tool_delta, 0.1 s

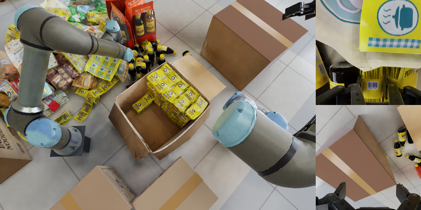R 527 501 558, -3 87 49, -100 -1 -5, 88. L -258 1065 805, 3 100 8, -96 0 29, 36. Camera 1120, -1 93 36, 100 1 0

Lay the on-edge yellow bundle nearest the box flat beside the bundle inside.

L499500502500500500499
